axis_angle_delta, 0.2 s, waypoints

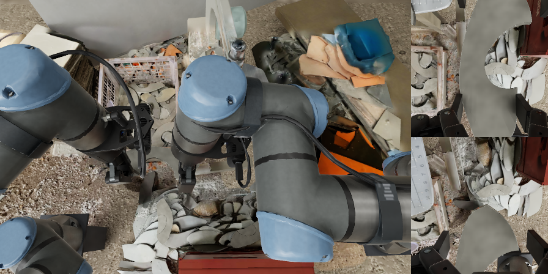R 153 117 624, -2 17 -99, -100 4 3, 85. L 161 228 643, 0 -14 -99, -100 -8 1, 59. Camera 1 81 1151, 39 -3 -92, -3 -100 2

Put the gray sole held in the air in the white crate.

right position: -0.2 -1.7 1.9; rotation: -0.56 -0.32 0.77 0.3; gripper: 8.5
left position: 0.0 0.0 0.0; rotation: 0.65 -0.76 -0.03 0.1; gripper: 1.9
